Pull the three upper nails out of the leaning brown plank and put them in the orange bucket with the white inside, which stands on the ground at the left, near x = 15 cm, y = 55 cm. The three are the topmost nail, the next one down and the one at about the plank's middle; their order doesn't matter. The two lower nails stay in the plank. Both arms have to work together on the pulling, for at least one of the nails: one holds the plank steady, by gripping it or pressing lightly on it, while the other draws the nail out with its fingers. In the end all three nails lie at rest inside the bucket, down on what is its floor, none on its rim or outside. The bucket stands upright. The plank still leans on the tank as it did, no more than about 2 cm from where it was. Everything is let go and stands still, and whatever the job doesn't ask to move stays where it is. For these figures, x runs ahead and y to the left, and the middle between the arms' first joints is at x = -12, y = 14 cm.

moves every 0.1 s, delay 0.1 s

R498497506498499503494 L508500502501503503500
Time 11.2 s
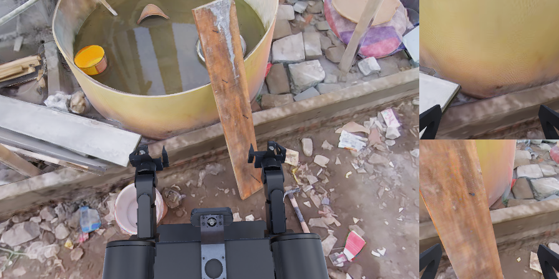C565 R555763369495537593600502505099e570772253 L441761365496537593600499505099e434772249

R495495511496498506494 L517500504502506506500
R493485522496497510485 L529503507502510510491
R491483528494497512489 L534504508502512512491
R497490521496499508494 L524502507502508508495
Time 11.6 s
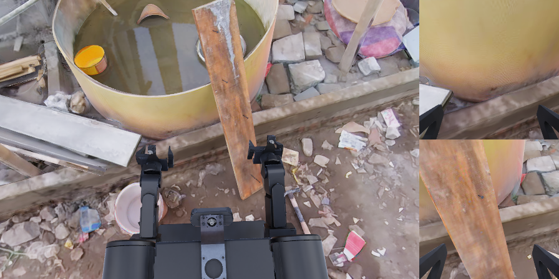C565 R551760373487543589599511509085e570772259 L449762366501535594600508496093e434772249

R495490522496498509488 L524499509503508508494
R491493523492497513487 L529500510503510512494
R494491524495498510492 L528500509502510509500
R493485525496498510488 L527499509503509509493
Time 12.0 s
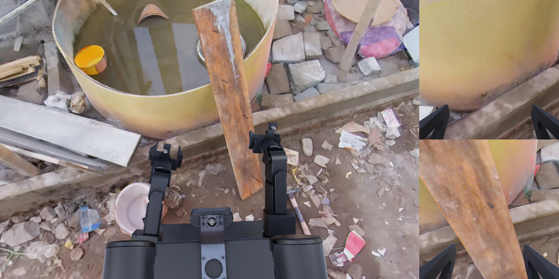C565 R549755381478548585597523512069e569771272 L460763369509533594596521483084e432771254

R491491524492497513488 L529501509503510512493
R492493523494498511493 L527501508502510509500
R492487525495498511488 L527500509503509509494
R490491524491496513487 L529501510504510512494
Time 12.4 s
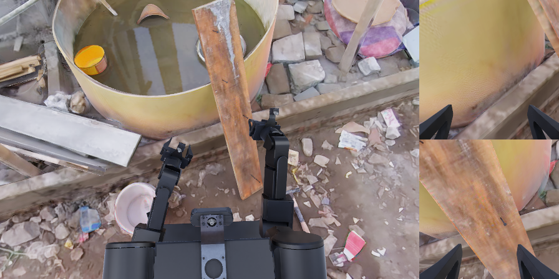C565 R546750389468550580592536514054e567768285 L470763372517531594590533473075e431771259

R492493522493497510492 L528501508502510510500
R491487525495498511488 L526500509502509510493
R488491525492497514488e502484531 L528501510504510512493
R490494522493497511493e505485527 L526501509503509509500
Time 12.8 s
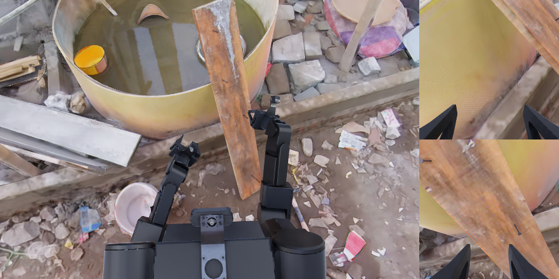C565 R543745397457552574585551513035e566763296 L481764375525530592580546463065e431770266

R492490523494496508487 L526501509502509510493
R493491524491496511487 L530502509503511512493
R496492523493498509493 L527500509503509509500
R494489526494498510490e507479526 L525500510503508510494
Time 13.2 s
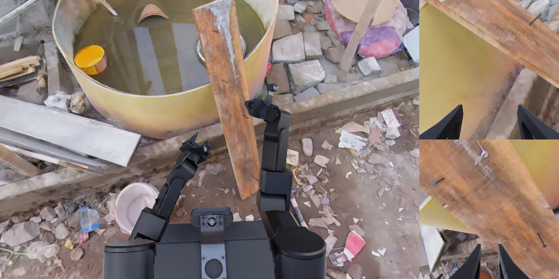C565 R538740406446552566577563513018e565757307 L493765378534531589567558454055e431768275

R490493528491496513490e509476528 L530502509503510512494
R494499525492497507495 L529500508503509509500
R494502527495499505495 L526497509504508508493
R488512528495499505494 L531501508503510510493
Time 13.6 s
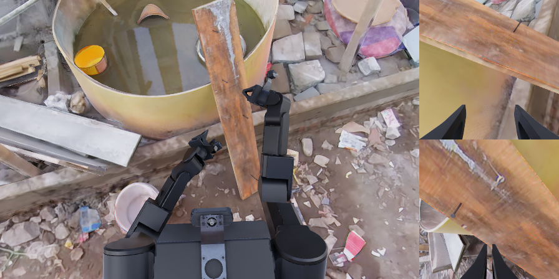C565 R534735415437549561567573511003e566749317 L502766381540533586553568449048e431765284

R485517526493498505500 L533499508502510509500
R486513521496498504500e502483515 L534496510504510509494
R484513518498498503500e500487512 L537498510504511511494
R489516511497499499500 L530501507502509509500
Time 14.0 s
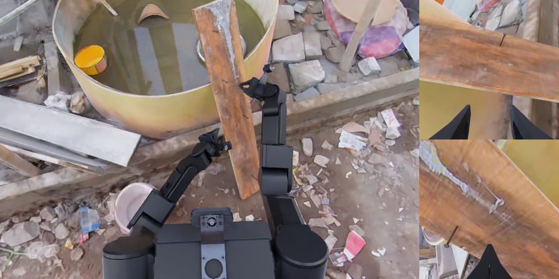C565 R530738424434547558563577509000e566743323 L513767384547536581536576445038e434762293

R495511505497500501500 L531498510503508509493
R498504502 L533501511504510511493
R498501501 L533500510503509509500
R498501501 L529501515503506506500
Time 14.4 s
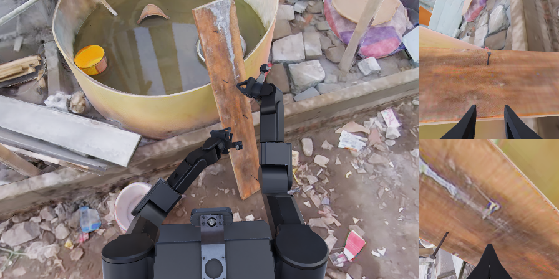C565 R529741426434549557564577508000e566742324 L524768387552540575518581444028e438757304

R498500501 L524507517502505505500
R498500501 L522511517500504506500
R498500501 L518506515501503505500
R498500500 L515502512501502503500
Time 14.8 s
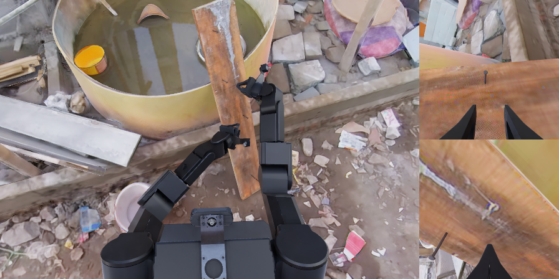C565 R529741426434549557564577508000e566741324 L532771393554543572509583445028e444752311

R498500500 L511503510
R498500500 L509503509
R498500500 L508501509e506490511
L508500508e505489511
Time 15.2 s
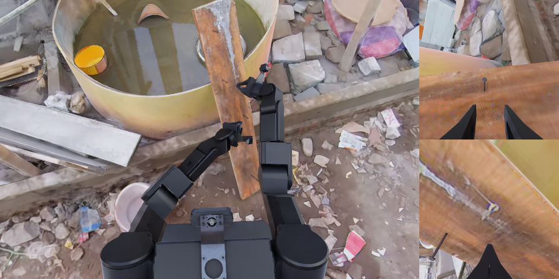C565 R529742426434549557563577508000e566741324 L535774397554543572507583444028e448749315

L508499507
L506500507
L509501505
Re505498500 L509497504
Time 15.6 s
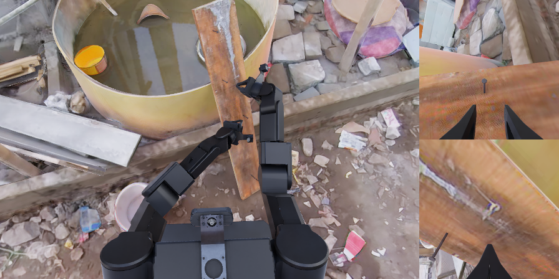C565 R528741426434549557563577508000e565741324 L536775399554544572507583444028e449747317

Re505498500 L506495503
R503502499 L505494502
R504501500 L505495501
R504501500 L505495501
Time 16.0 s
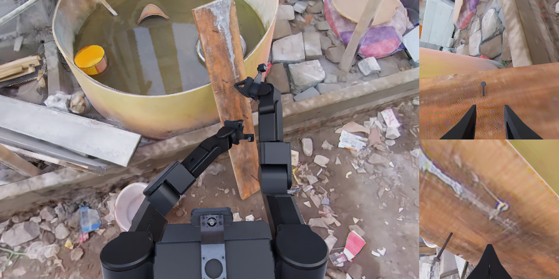C565 R526741426432548556562578509000e565741325 L536776400554544572507583444028e450746318

R503500500 L505494501
R504500500 L504495501
R503500500 L503497501
R503500500 L501499500
hold
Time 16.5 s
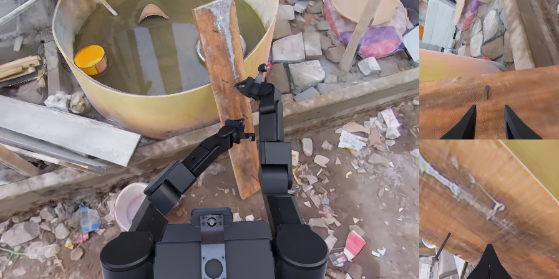C565 R527741426433548556563578508000e566741324 L538774400555543572507583445028e451746318

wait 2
R499502501
R498503503
R497503504
R496504504
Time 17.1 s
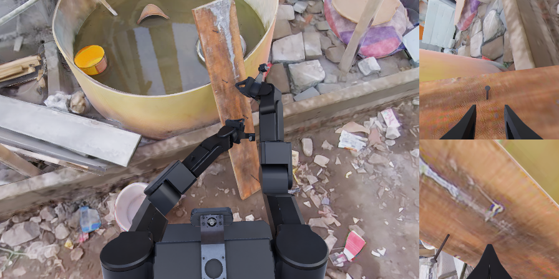C565 R528742427433548557563577508000e566741325 L538774400555543572507583445028e451746318

R496503505
R495502505
R494503504
R493503504
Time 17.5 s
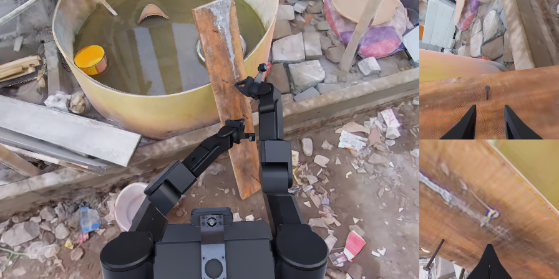C565 R527743429434548557563577508000e566740326 L538774400555543572507583445028e451746318

R493503504
R492503504
R492502504
R492502504
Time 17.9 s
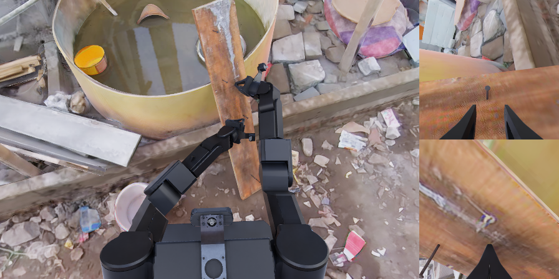C565 R527744430434549557563577507000e566739326 L538774400555543572507583445028e451746318

R492502505
R492503505
R492503504
R500500500500500500500
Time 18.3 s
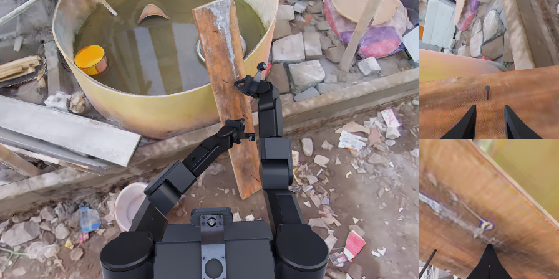C565 R527745431434549557564577508000e566738327 L538774400555543572507583445028e451746318

hold
R499499499
R496499498
R496499498
R495497499
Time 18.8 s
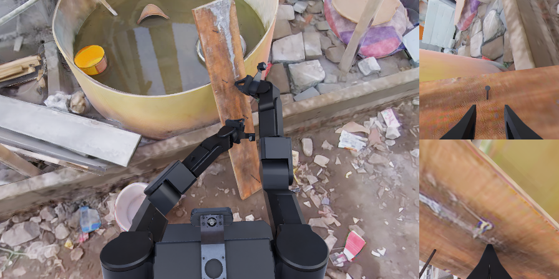C565 R527744431434549557564577508000e566737327 L538774400555543572507583445028e451746318

R496498499
R495499499
R495499499
R496499499
R497501500 L503504506501500500495
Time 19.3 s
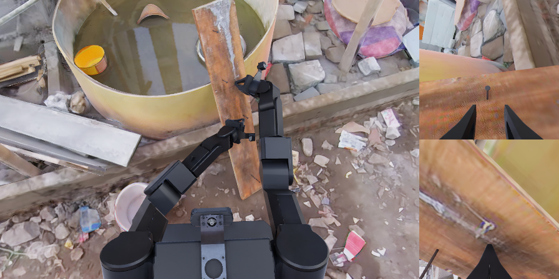C565 R527744431434548558564577508000e566737327 L538774400555543572507583445028e451745318

R498503501 L506507513501500501495
R498504502 L508513518
R497505503 L507516520
R497505502 L504519519
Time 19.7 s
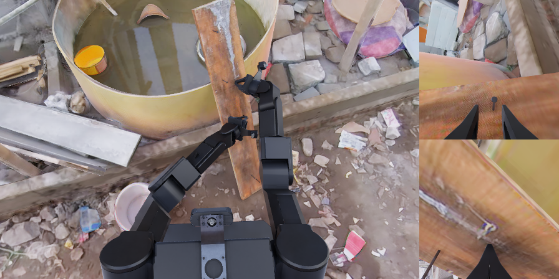C565 R527744432434548558564577509000e566737327 L541775405556541572506585447023e456742321

R497505501 L503521518498499502500
R497504501 L499516511498499502477e512486509
R497504501 L496512504498498503477e503492505
R497504501 L494507501499499502489
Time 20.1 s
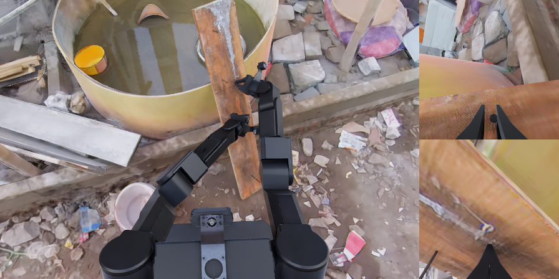C565 R527744432434548558564577508000e566737327 L544779410556542572506584446007e463737325

R497504501 L495502502
R497504501 L495502502
R497504501 L495502502
R497504501 L500499500500500499498
R497504501 L503496499501501499498
R497504501 L507493498501502498498
R497504501 L510490496501502497498
R497504501 L513487495502503497497
R497504501 L516484494502503496497
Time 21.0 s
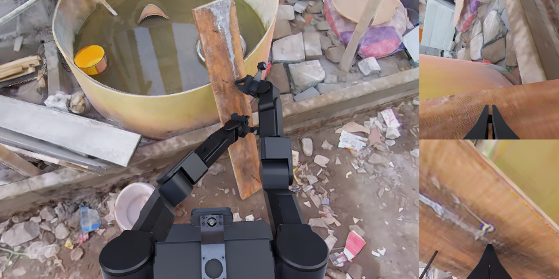C565 R527744432434548558564577508000e566737327 L544779410555543571505584446003e463736325

R497504501 L520481493502504495498
R497504500 L524478492503505495497e505492505
R497504501 L525475483503504495497e498498502
R497503501 L525473474503505498498
R497504501 L513477466502504495498
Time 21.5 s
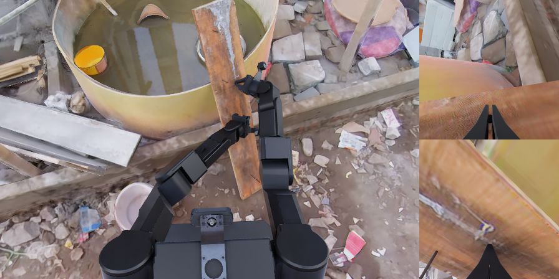C565 R527744432434548558564577508000e566737327 L546777408556543571505584446003e461736326

R497504501 L494489467501502496497
R497504501 L476511472498500500498
R497504501 L468522473497498502498
R497504501 L474513471
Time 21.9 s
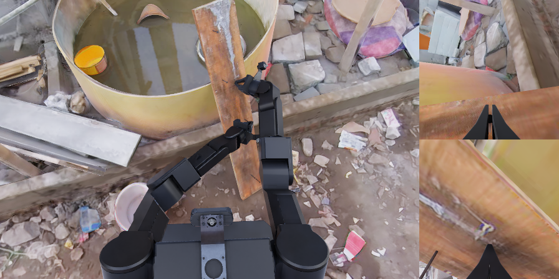C565 R527744432434548558564577508000e566737327 L545773398558540571506585448003e453742321

R497504501 L480507467499500499498
R497504501 L479509470
R497504501 L481510473498500500498e474511486
R497504500 L483508478
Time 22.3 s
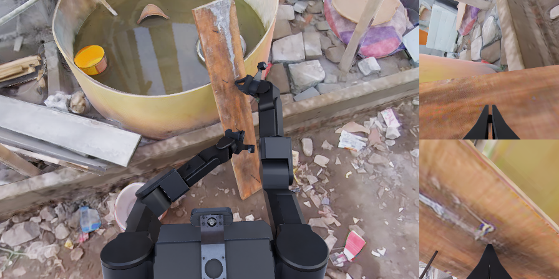C565 R527744432434548558564577508000e566737327 L536776388556541572506585447003e443748315

R497504500 L486506482499500500498
R497503501 L489506485
R497503501 L492507486
R497504501 L492507488499499500498
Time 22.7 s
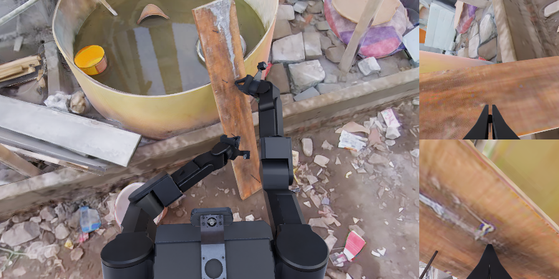C565 R527744432434548558564577508000e566737327 L532777382556541572505585447003e436750312

R497504501 L492507490
R497504500 L493508489
R497504501 L492508490
R497504501 L491507490498500501498
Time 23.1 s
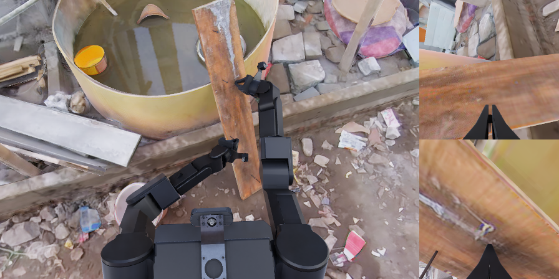C565 R527744432434548558564577508000e566737327 L530778380556541572506585447003e435751310

R497504501 L493507491
R497504501 L496505494
R497504501 L498506494
R497504500 L498506495
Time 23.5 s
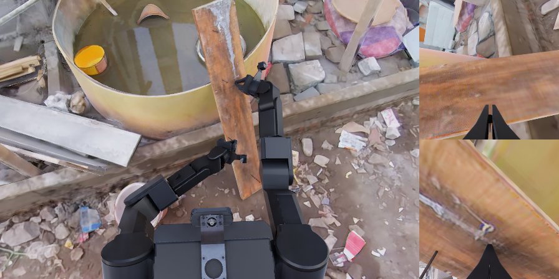C565 R527744432434548558564577508000e566737327 L528778379555542572505585447003e433751309

R497504501 L498506495
R497504501 L498506495
R497504501 L498505496
R497504501 L498503498
R497504501
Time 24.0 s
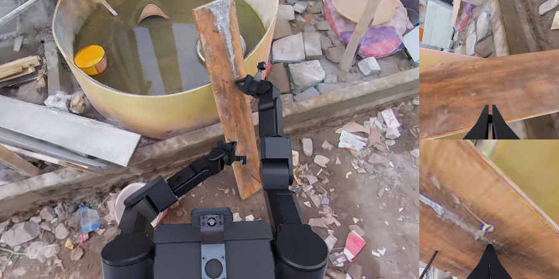C565 R527744432434548558564577508000e566737327 L528779378555543572505584446003e432752308

R497504500
R497504501
R497504501 L491507500497497499498e497503495
R497503501 L467526499490490499498e486509483
R497504501 L431554496481479499498e471516465
R497504501 L394578487473470499498e456519448
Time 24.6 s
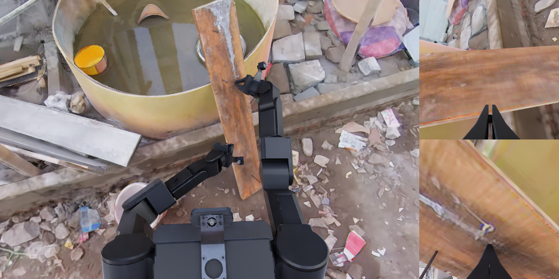C565 R527744432434548558564577508000e566737327 L518788376548551572515575436003e427754300

R497504501 L368592470468465500498e447516435
R497504501 L412559478481477502498e466508457
R497504500 L405555467480476503498e466503454
R497504501 L389554450474468501498e462498445
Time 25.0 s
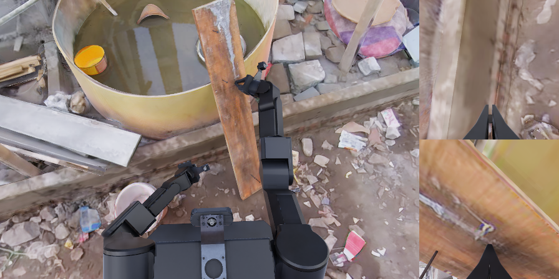C565 R527744432434548558564577508000e566737327 L480816363523575562540551424003e412759281

R497503501 L407542458482476503498e467497454
R497504500 L395546440480477507498e463489451
R497504501 L402531437479473503498e468485453
R497504501 L393524428479472505498e464479448
